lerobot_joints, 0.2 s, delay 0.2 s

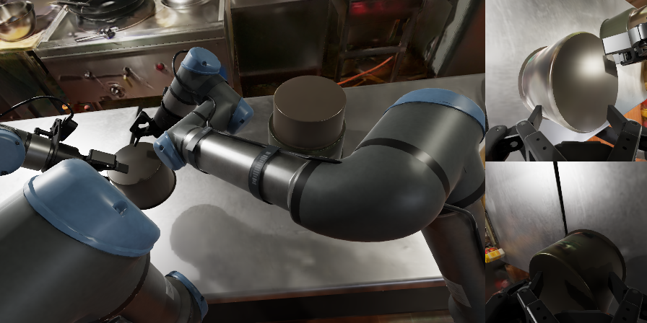R joints -38 -127 -71 -46 120 59, 500 342 215, -16 60 -78, -5 -80 -60, 88. L joints -37 -84 -114 -94 58 56, 419 408 217, 24 -58 -78, -3 -81 59, 88. Camera -18 -7 827, 61 12 -78, 7 -99 -10
{"right_j1.pos": -37.9, "right_j2.pos": -126.9, "right_j3.pos": -71.3, "right_j4.pos": -45.5, "right_j5.pos": 119.8, "right_j6.pos": 58.5, "right_grip.pos": 100, "left_j1.pos": -36.9, "left_j2.pos": -83.8, "left_j3.pos": -114.3, "left_j4.pos": -93.9, "left_j5.pos": 57.8, "left_j6.pos": 55.9, "left_grip.pos": 100}

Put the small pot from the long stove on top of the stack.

{"right_j1.pos": -38.8, "right_j2.pos": -125.7, "right_j3.pos": -71.4, "right_j4.pos": -46.8, "right_j5.pos": 120.9, "right_j6.pos": 57.3, "right_grip.pos": 100, "left_j1.pos": -39.1, "left_j2.pos": -83.1, "left_j3.pos": -113.8, "left_j4.pos": -94.1, "left_j5.pos": 56.6, "left_j6.pos": 53.7, "left_grip.pos": 100}
